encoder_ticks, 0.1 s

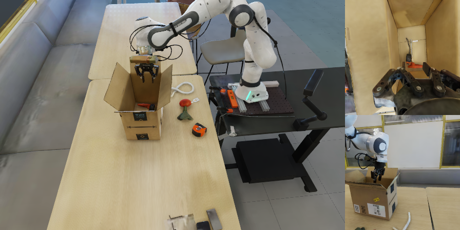R joints 10 23 -9 -95 19 116 95, 660 87 289, -1 25 -97, 98 -20 -7, 54. Camera 578 1097 1104, -4 -67 -74, -100 6 0
2163,2309,1951,963,2269,3373,3126,54

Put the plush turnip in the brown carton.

2189,2129,1936,811,2216,3377,3185,54
